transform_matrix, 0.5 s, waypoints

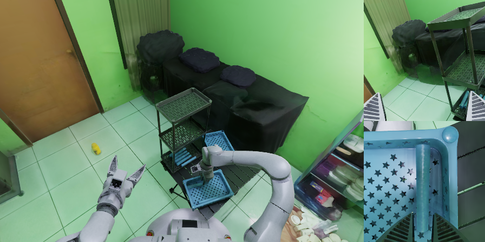R 434 -76 55, 0 0 -100, 95 33 0, 26. L 290 291 486, 94 -1 -34, -11 -96 -27, 119. Camera -125 59 1187, 70 2 -72, 5 -100 2
right matrix: -0.326 0.945 0.002 0.434 0.945 0.326 0.005 -0.076 0.004 0.003 -1.000 0.055; gripper: 0.026
left matrix: 0.321 -0.106 0.941 0.290 -0.292 -0.956 -0.008 0.291 0.901 -0.272 -0.338 0.486; gripper: 0.119

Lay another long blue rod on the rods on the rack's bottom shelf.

right matrix: -0.327 0.945 0.001 0.433 0.945 0.327 0.000 -0.078 0.000 0.001 -1.000 0.037
